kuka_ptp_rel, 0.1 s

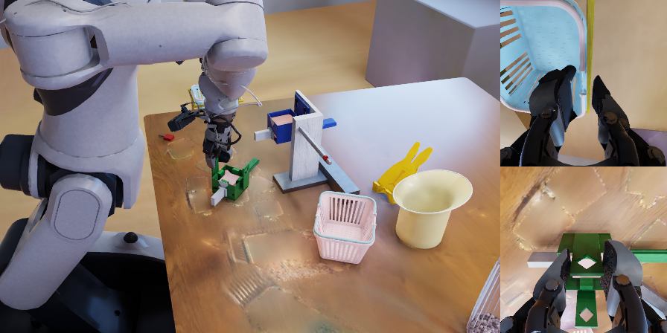R joints 11 -96 -41 -95 -36 -35 31, 229 57 81, -13 7 -99, 51 86 -1, 30. L joints -6 -28 96 -57 129 40 17, 192 642 34, 5 -17 -98, -22 96 -18, 15. Camera 282 -989 822, 3 81 -59, 100 -3 0

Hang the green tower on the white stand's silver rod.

R: PTP_REL {A1 0.79, A2 0.23, A3 0.42, A4 -0.72, A5 0.81, A6 -0.20, A7 0.43}
R: GRIP(11.9)
L: PTP_REL {A1 -4.51, A2 0.55, A3 3.03, A4 -1.64, A5 1.01, A6 -0.10, A7 0.62}
L: GRIP(16.1)
